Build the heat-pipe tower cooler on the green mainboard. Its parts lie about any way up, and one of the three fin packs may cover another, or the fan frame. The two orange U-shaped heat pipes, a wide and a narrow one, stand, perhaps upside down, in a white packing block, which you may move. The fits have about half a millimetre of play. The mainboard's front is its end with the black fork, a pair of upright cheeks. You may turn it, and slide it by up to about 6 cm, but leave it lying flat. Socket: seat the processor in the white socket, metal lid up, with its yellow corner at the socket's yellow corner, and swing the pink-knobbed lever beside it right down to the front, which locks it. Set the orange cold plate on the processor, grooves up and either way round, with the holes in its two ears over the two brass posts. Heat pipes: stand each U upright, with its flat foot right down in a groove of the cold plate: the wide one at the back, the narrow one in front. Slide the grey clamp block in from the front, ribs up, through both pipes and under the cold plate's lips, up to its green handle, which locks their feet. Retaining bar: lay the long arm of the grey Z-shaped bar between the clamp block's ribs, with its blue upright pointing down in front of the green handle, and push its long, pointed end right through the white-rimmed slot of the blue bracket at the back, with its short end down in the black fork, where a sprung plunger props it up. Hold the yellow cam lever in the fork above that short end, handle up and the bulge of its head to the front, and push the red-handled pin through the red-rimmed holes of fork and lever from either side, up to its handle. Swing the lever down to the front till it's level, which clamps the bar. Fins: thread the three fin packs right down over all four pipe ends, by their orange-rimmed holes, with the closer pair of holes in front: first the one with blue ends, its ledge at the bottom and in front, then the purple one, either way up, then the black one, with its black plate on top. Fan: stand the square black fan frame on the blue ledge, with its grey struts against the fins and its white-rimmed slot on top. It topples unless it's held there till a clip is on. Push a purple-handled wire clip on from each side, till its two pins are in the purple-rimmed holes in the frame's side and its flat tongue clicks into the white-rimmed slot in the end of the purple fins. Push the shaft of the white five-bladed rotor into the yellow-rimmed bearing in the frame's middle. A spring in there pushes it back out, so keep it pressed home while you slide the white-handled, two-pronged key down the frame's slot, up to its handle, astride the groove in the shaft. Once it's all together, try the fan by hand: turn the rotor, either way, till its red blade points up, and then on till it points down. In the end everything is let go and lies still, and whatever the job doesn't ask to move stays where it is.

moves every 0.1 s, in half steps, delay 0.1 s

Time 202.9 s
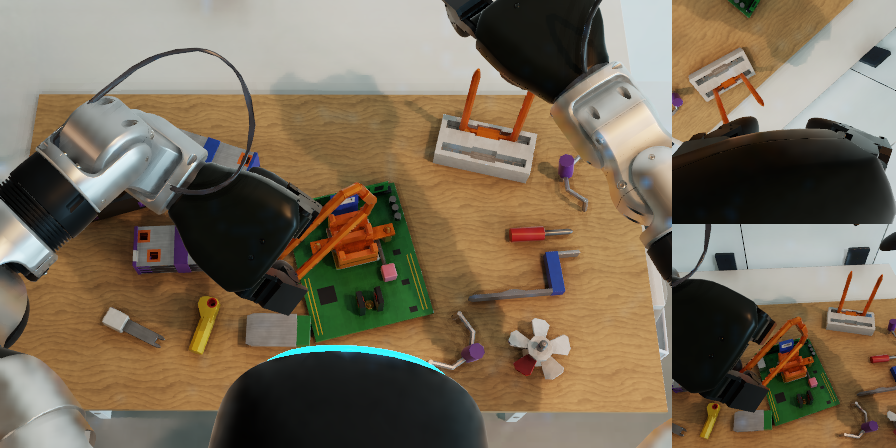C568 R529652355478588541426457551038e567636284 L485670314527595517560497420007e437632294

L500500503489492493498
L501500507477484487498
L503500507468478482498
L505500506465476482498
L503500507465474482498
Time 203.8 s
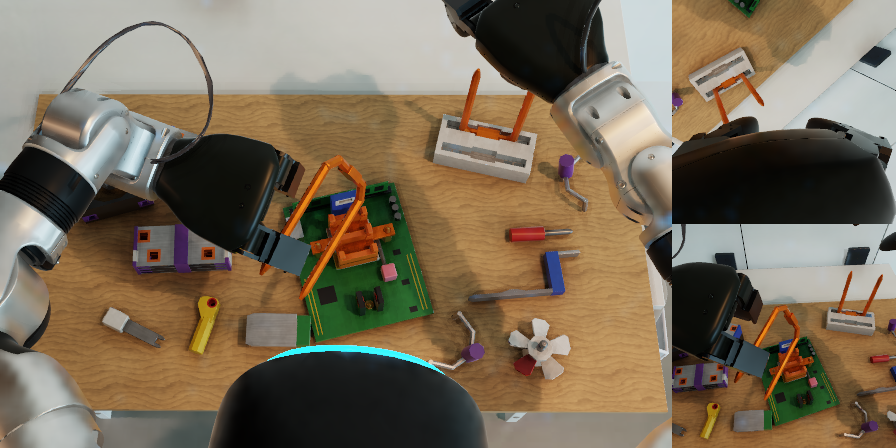C568 R529652355478588541425457551038e567636284 L485670318541591496574464444007e440636295

L505500506464476480498
L505500506465476479498
L503500507465474479498
L503498507467476481498
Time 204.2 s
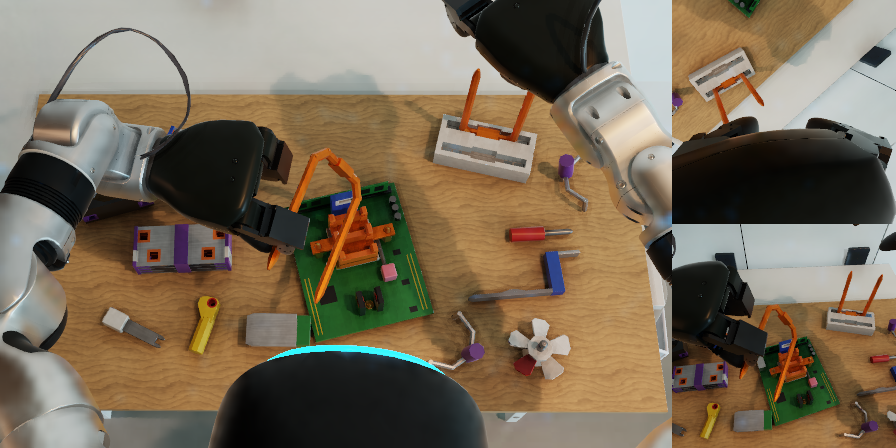C568 R529652355478588541425457551038e567636284 L486671320554583484577444468007e442639296

L505496509467476481498
L505496509467476481498
L505498509464474480498
L506496508465476482498
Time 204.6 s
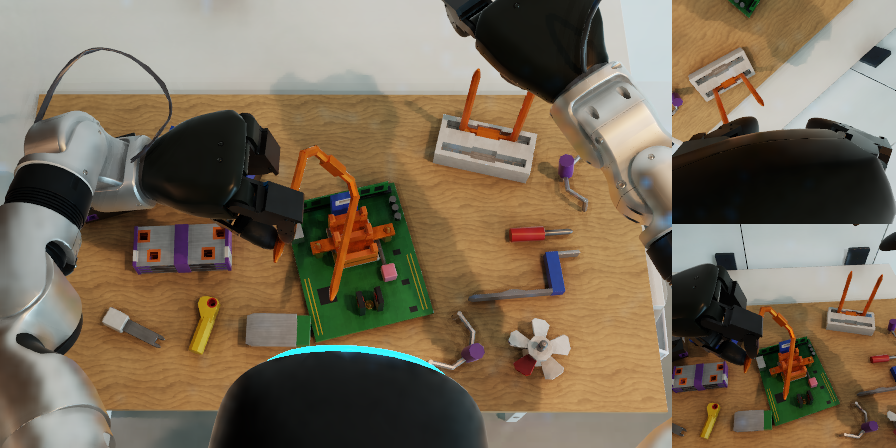C568 R529652355478588541425457551038e567636284 L486671322565573478573432492007e443643296

L505496509467476481498
L505494509468476479498
L506496508465476479498
L507492509467476478498
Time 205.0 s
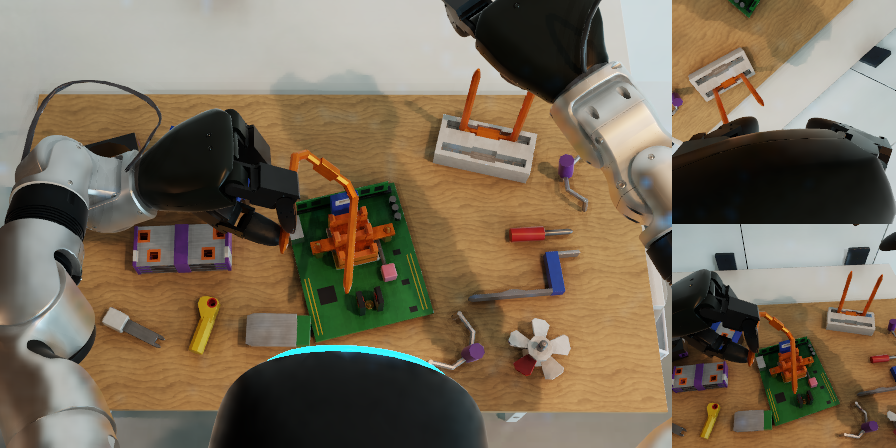C568 R529652355478588541425457551038e567636284 L486671323574563476567427514007e444646295

L507492509467476478498
L506494511468474479498
L506494511467474478498
L507496509465476479498e478502482
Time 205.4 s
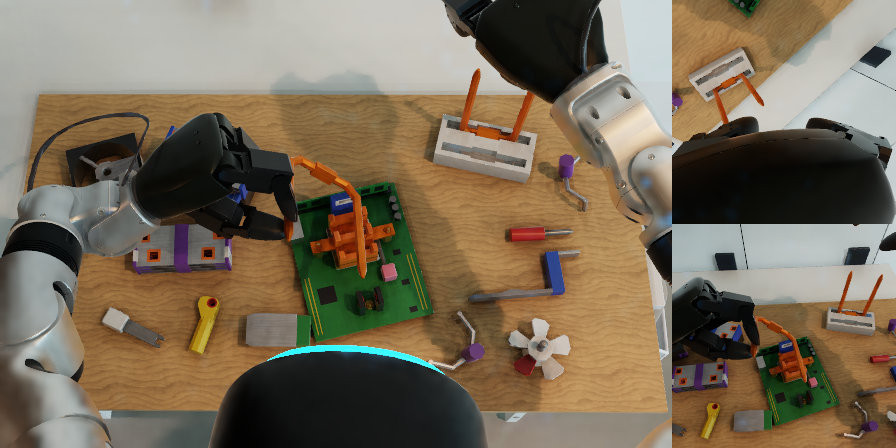C568 R529652355478588541425457551038e567636284 L487671325584549478554425538007e442650291

L509498508465478479498e480498485
L508502507465476482498
L508502507464476480498
L507502505465476482498
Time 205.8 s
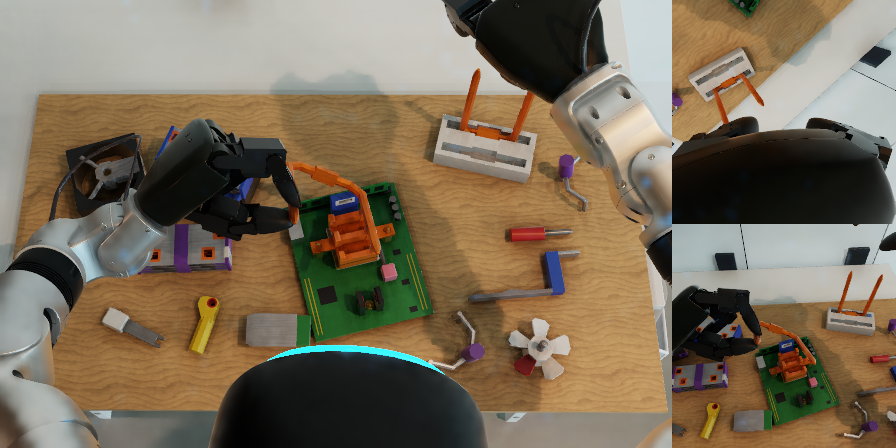C568 R529652355478588541425457551038e567636284 L488670327593534484536430562007e437651288

L508502507465476482498
L505502506465476482498
L506502508464476480498
L505504506467476481498
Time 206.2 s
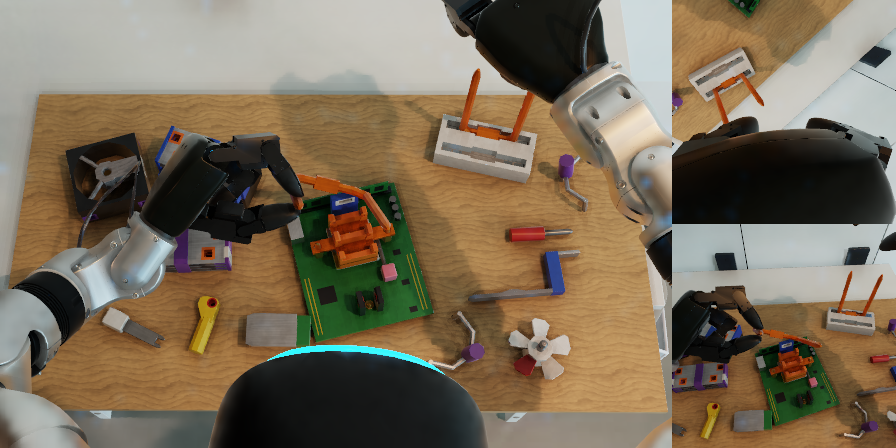C568 R529652355478588541425457551038e567636284 L488670329597523492521440577007e435650285

L505504506467476481498
L504504505465476482498
L507504505465476482498
L505506503465478482498
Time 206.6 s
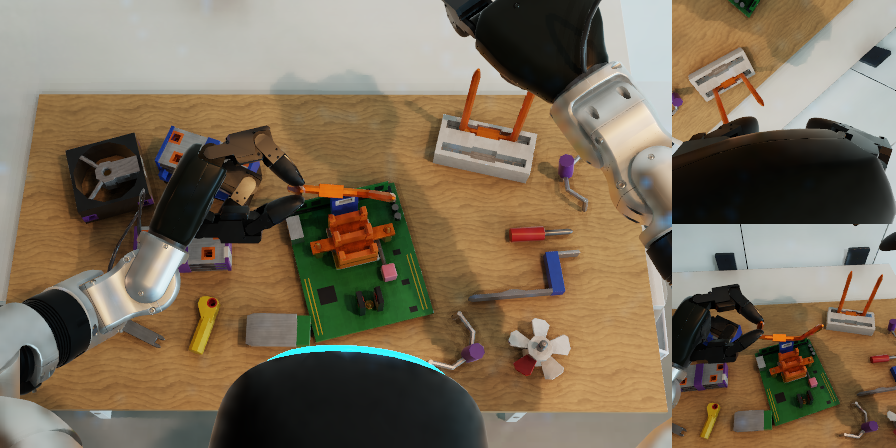C568 R529652355478588541425457551038e567636284 L489670331599510506499458591007e433650284

L505508503465478482498
L505508503467476481498
L505508503468476482498
L507512502468476482498
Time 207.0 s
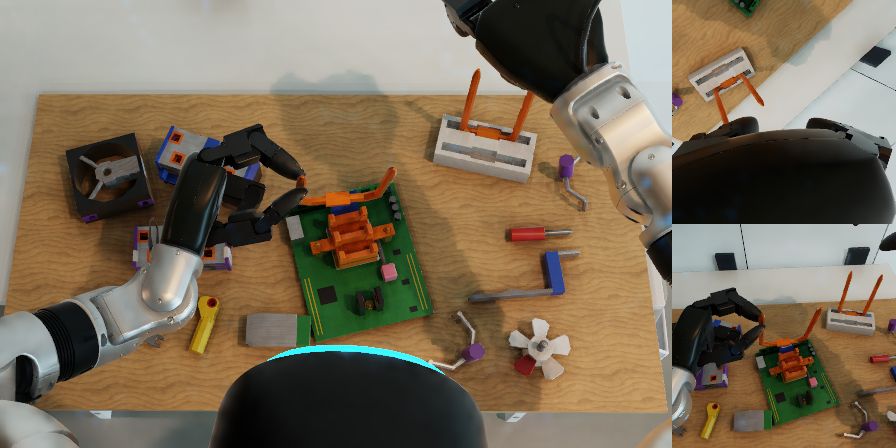C568 R529652355478588541425457551038e567636284 L489671333598502518483475595007e432650283

L510514503468478482498
L508510501477486487498
L506508498489496493498e503516490
L505510493e503516490
